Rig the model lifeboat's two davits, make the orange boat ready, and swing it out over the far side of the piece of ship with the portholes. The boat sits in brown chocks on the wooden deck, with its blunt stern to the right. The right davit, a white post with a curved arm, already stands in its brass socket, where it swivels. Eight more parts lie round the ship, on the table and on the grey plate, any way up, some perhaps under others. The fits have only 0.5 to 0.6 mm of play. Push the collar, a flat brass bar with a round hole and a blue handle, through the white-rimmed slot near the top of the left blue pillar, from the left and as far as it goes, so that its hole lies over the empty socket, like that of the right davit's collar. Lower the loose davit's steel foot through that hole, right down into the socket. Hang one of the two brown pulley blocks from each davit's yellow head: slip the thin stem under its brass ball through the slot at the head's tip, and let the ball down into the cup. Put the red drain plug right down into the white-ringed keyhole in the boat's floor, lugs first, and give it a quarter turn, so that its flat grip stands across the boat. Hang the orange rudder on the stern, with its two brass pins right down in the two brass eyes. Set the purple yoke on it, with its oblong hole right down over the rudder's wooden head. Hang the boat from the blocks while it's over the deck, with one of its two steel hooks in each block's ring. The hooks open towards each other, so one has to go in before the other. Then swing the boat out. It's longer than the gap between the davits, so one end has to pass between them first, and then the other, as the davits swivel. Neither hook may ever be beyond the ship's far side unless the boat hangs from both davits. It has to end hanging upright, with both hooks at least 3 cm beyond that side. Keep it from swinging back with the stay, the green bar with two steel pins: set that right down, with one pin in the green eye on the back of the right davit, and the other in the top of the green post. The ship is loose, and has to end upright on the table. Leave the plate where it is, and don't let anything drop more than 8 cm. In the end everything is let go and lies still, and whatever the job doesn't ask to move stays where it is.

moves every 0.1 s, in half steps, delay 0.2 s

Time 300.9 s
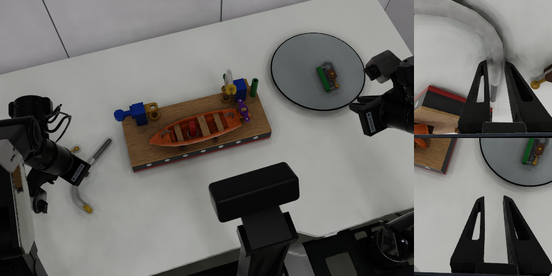C563 R566680360463571560585500552020 L430723344522596517416509554021

L502500501500500500491
L500502500500500500491
L500500500500500500491
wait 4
L500480500
L500458500
L508448502499508508491
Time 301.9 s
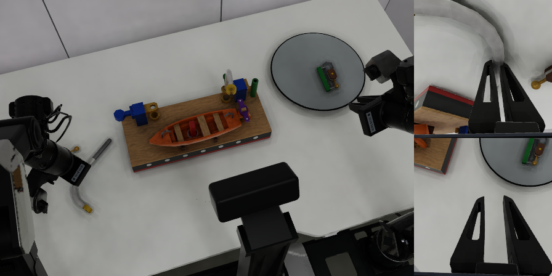C563 R566680360463571560585500552020 L430723343522596517417509554010

L515448505500516519491
L526458504500524525491
L531466501502526526491
L532468500502528526491
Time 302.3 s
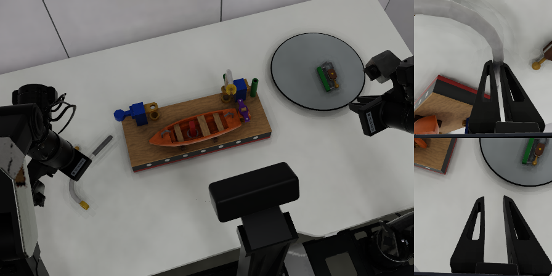C563 R566680360463571560585500552020 L431716343515598513420504559010

L530466499502528528491
L530464499504526528491
L532466500504526527491
L534466500505528525491
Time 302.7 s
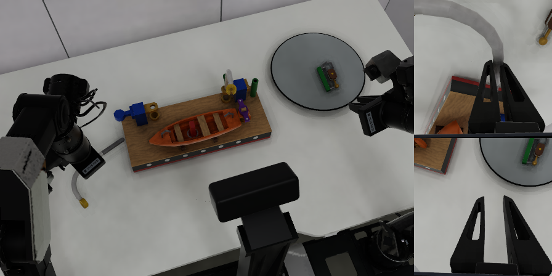C563 R566680360463571560585500552020 L436710343497599512432489572010

L530466503504528527491
L527468508504528527491
L524470512504528527491
L520476515502528528491
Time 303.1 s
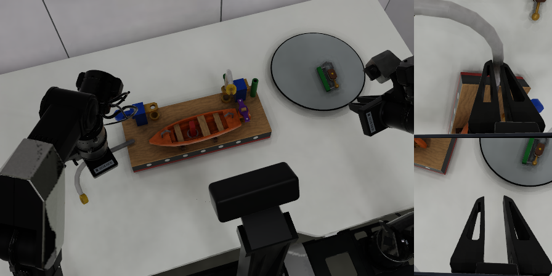C563 R566680360463571560585500552020 L441704344481597517450476583010

L519478519502528528491
L520480523502526526491
L517482524502526526491
L517482524502526528491
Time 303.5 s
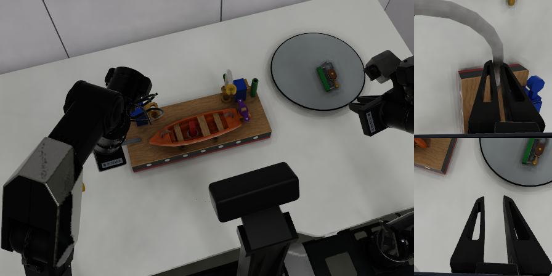C563 R566680360463571560585500552020 L444699347466591524472466590010

L519482525502526528491
L521480526502526528491
L521480526502526528491
L524480524500524527491
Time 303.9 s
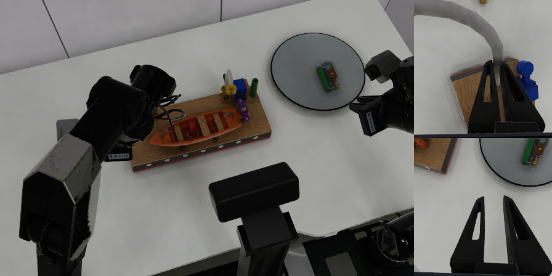C563 R566680360463571560585500552020 L447695352454583533496461592010

L524480522499524529491
L529478522501524530491
L529480520501524530491
L531478520501524530491
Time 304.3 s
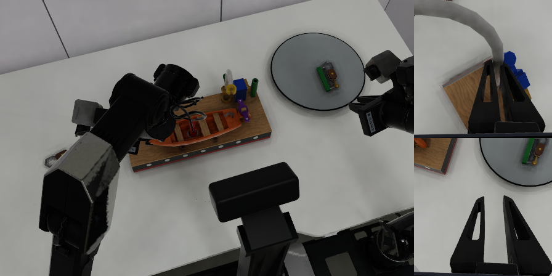C563 R566680360463571560585500552020 L451691356445572542519462591010

L531478522501524530491
L532480525502526528491
L533482527502526526491
L530480531505526525491
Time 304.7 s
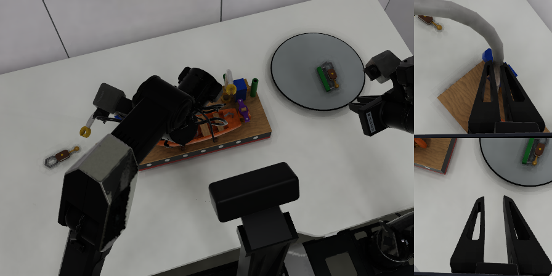C563 R566680360463571560585500552020 L456686361439560552542469585010

L528482530502526526491
L524480529503526524491
L524476531505526525491
L517472524507522525491
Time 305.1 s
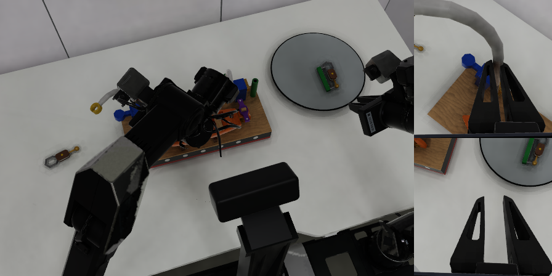C563 R566680360463571560585500552020 L462683367440548564563479575010

L514470521507520525491
L510468514506520527491
L508464509507516530491
L502480501505508516491
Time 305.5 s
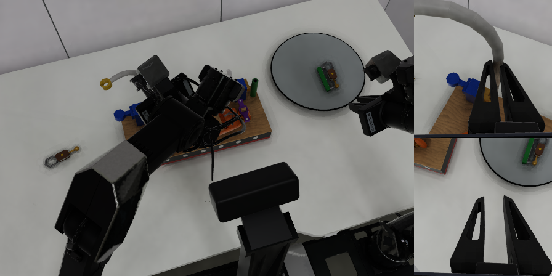C563 R566680360463571560585500552020 L467680373443535575578492562010

L499496497505502504491
L497508497
L497510497
L497504497
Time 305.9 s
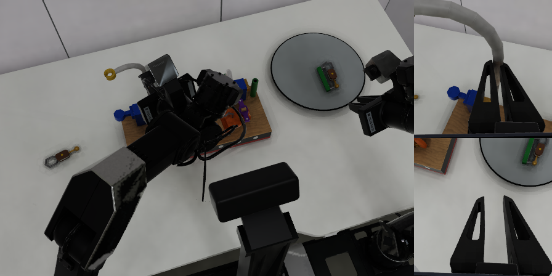C563 R566680360463571560585500552020 L468678374445527579582499558010

hold
L498492499
L498492499
L498492499
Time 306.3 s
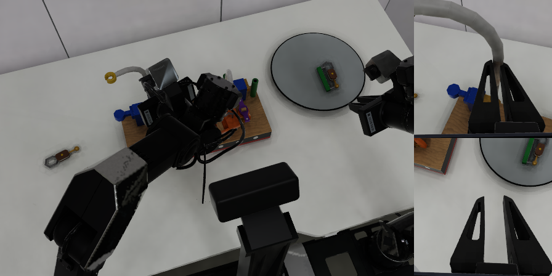C563 R566680360463571560585500552020 L467680374444527579582500558010

L498494499
hold
hold
hold
hold
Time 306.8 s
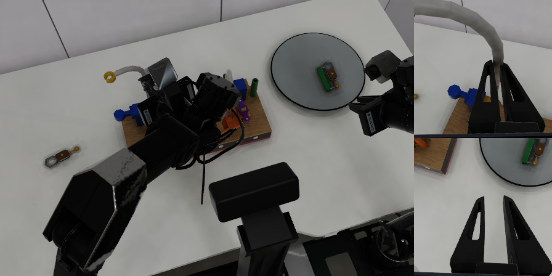C563 R566680360463571560585500552020 L467679374444527579582499558010

L502506501499502502491
L504512499
L503510499
L503506499
L503502499
hold
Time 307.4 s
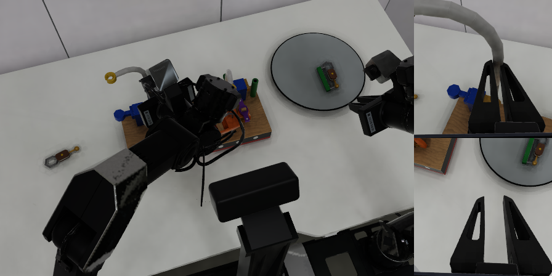C563 R566680360463571560585500552020 L467680374445526579582500557010

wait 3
L500508500
L500514500
L500516500
L500516500
L500516500
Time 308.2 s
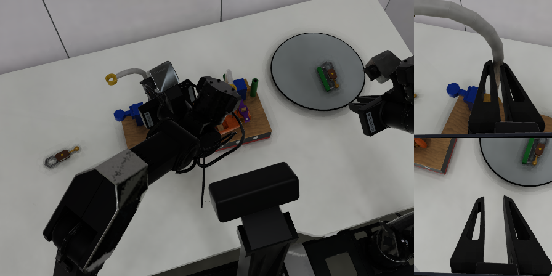C563 R566680360463571560585500552020 L468681374445526579582500557010

L500518500
L500512500
L499514502
L499514502
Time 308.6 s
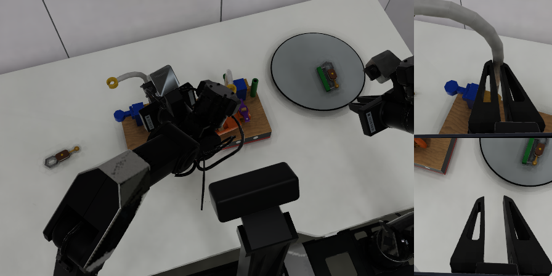C563 R566680360463571560585500552020 L468683373445526579582500557010

L500518500
L500512500
L499514502
L499514502
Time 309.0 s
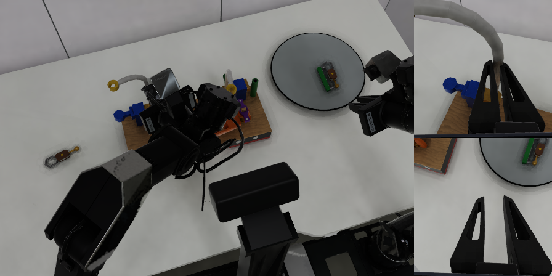C563 R566680360463571560585500552020 L468686373445526579582500557010

L500518500
L500514500
L499514502
L499514502
